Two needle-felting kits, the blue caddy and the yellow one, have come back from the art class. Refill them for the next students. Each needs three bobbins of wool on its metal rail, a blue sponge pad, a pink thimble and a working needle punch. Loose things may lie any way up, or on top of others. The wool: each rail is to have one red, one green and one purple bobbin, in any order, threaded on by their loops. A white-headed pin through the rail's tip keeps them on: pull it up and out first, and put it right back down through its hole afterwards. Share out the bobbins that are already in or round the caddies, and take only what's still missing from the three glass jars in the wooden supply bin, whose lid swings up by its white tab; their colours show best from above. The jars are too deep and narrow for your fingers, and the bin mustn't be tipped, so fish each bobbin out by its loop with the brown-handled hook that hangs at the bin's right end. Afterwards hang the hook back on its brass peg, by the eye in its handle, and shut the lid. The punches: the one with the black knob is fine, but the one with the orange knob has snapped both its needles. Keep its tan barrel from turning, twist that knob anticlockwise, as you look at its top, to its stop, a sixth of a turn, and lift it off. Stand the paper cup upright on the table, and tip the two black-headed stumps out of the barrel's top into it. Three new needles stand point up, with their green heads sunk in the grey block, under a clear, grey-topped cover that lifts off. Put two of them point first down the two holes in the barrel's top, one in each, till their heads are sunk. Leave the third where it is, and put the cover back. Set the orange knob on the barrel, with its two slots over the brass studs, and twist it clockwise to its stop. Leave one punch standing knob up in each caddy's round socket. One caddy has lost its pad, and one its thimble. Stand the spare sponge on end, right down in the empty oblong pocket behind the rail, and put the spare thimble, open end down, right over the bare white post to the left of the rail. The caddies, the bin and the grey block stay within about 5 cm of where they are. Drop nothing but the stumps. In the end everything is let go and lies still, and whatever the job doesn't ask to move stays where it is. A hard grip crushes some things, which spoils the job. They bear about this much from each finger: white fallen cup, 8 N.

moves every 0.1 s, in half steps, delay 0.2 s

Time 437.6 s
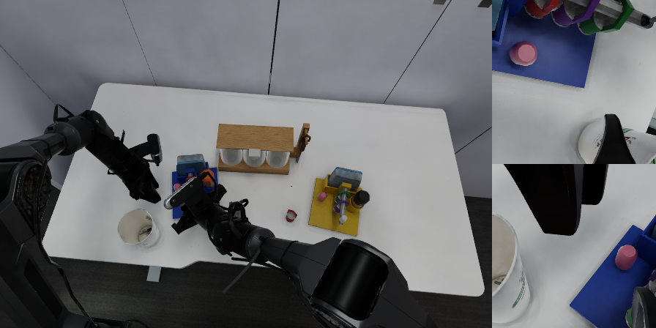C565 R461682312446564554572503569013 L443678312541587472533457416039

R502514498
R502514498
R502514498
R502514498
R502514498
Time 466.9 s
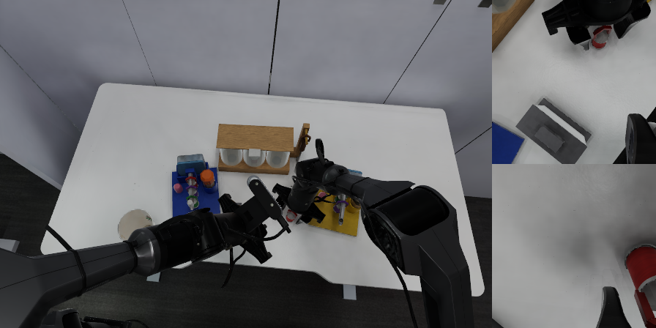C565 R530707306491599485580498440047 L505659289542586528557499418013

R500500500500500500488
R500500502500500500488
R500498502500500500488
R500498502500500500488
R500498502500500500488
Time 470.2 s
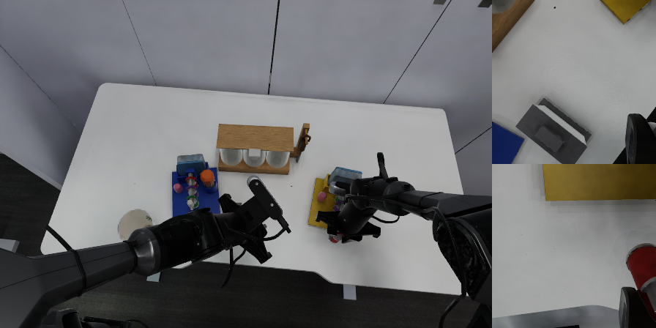C565 R557696290496598483596499471027 L505659289542586528557499418013

R509496511
R509496505
R507498505
R507498505
R507496505
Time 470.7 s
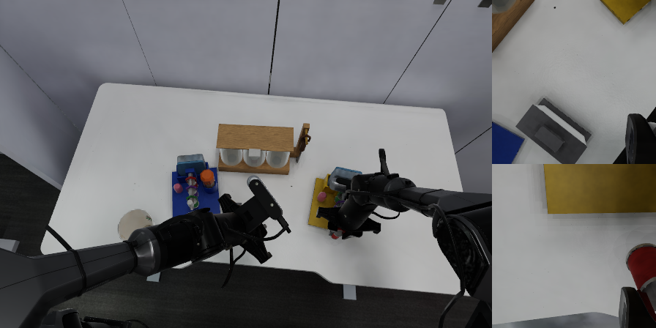C565 R557696292496598483596499471027 L505659289542586528557499418013

R507496505
R507496505
R507496505
R507496505
R507496505
R507496505
R507496505
R507496505
R506496503
R504498502
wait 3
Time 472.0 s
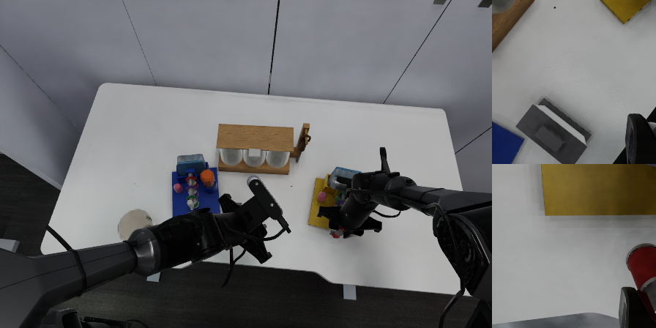C565 R558696293497598483596498472027 L505659289542586528557499418013

R498496502
R494494505
R494494503
R494496503
R496498500
hold
R500498504
R501498510
R501498512
R503498512
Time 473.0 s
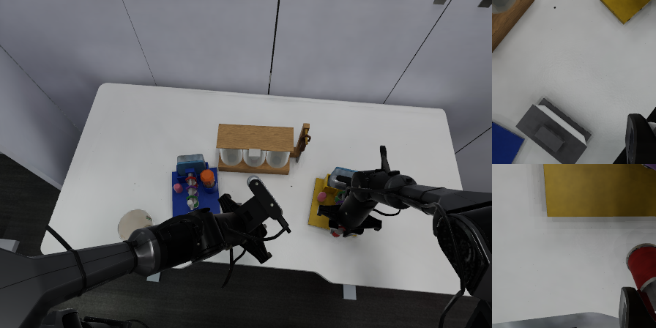C565 R558696293497598482596499473027 L505659289542586528557499418013

R503500512
R505500510
R503500512
R505500512
R503500512
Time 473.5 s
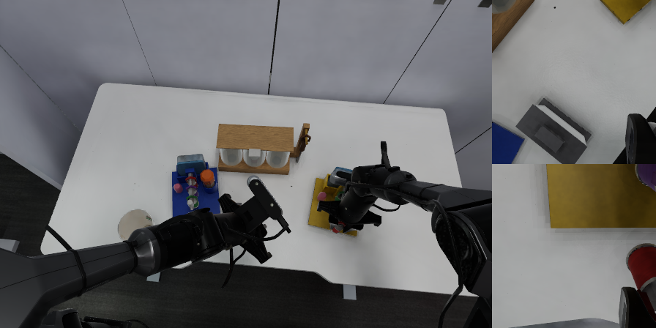C565 R558695296496598483596499472027 L505659289542586528557499418013

R503500512
R503500506
hold
hold
hold
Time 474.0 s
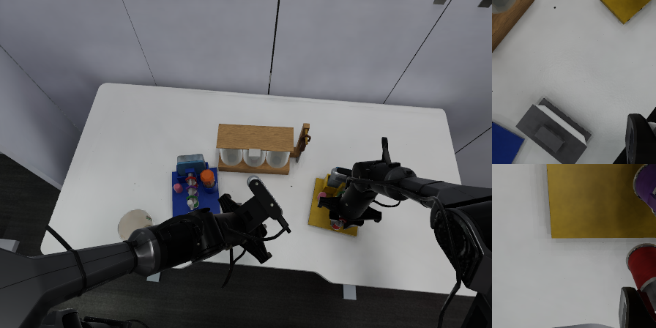C565 R559695298496598483596499472027 L505659289542586528557499418013

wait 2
R505502514
R509504527
R509506533
R509510529
R505506516
R503504506
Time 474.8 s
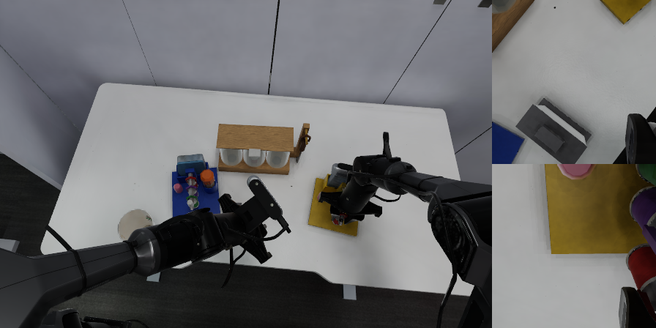C565 R560696302496598483596499472027 L505659289542586528557499418013

R500500502500500502514
R498500502502500502513
R498500502502500502508
hold
hold
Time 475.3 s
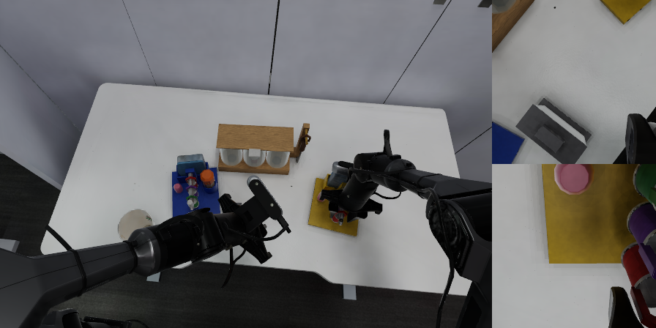C565 R561697303496598482596499473039 L505659289542586528557499418013

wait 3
R498480502 L529508505500502500500
R500462504 L557514511500504500500
R501450506 L576518513500506498500
R507442505 L585520512500508498500
R509438509500502498500 L587522510500508500500
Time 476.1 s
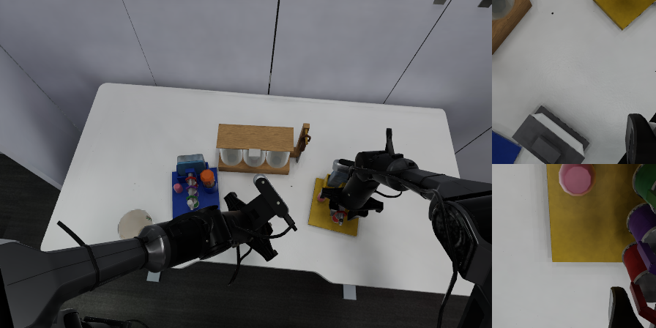C565 R561694304496599484596500473039 L510660290542586528556499417013

R511438513502502498500 L585520510500508500500
R534448525512500495500 L583522509500508500500
R557458535520498494500 L581522509500508500500
R574466545523498492500 L583524509498508500500
R553478533518496494500 L558516503498506500500
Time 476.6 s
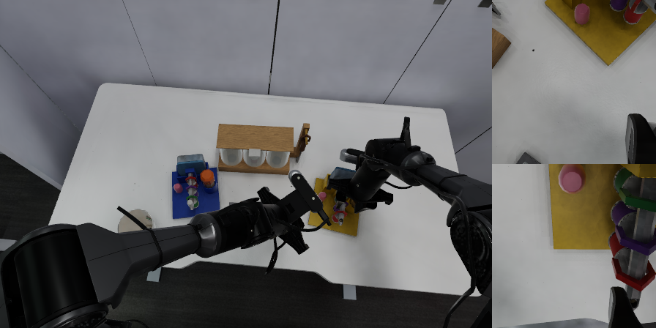C565 R563684307496599486596500472039 L526664294544586527553499415013

R553482533520496494500 L558516501498506500500
R560478539522496494500 L564518502500506500500
R572476546527496491500 L579522505500508500500
R555480535521496492500 L558516501500506502500
R553480535521494492500 L558516501498506502500
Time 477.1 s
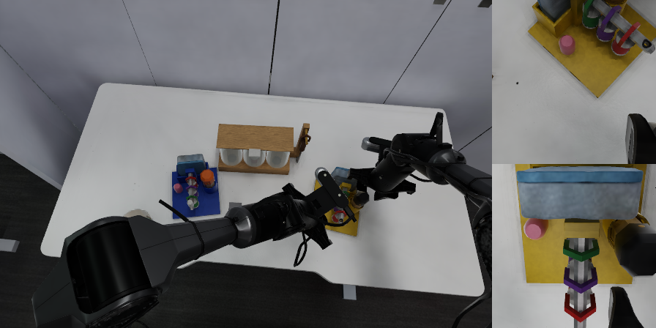C565 R575680314499600500596501473039 L539668297545586525550499413013

R560478539521494492500 L566518502498506500500
R572476546525494492500 L579520505498508500500
R555480535522496494500 L556516499498506500500
R549478536522496494500 L544520494
R545476534520496494500 L536522495500504500500
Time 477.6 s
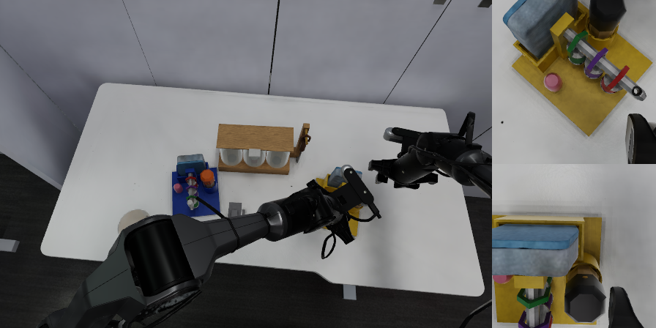C565 R588677321503599514597501475039 L552671299546586523547499412013

R545478534520496494500 L536524495
R541478532518498494500 L532522495
R533478531516498497500 L528518493500504500500
R527480528514498497500 L524514494
R518482524512498497500 L519508492
